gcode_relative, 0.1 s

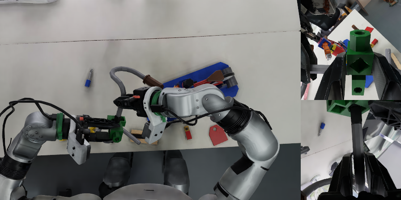R 260 74 271, 10 80 -60, -40 58 71, 12. L 189 88 251, -1 -93 -36, -75 25 -62, 26. Camera 176 -7 862, 15 2 -99, 3 -100 -1

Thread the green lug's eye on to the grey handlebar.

T1 G91 G1 X-4.6 Y-3.0 Z1.7 A1.1 B1.4 C2.3 S0.0
T2 G91 G1 X-1.0 Y-3.2 Z6.9 A-2.9 B2.2 C-0.9 S0.0
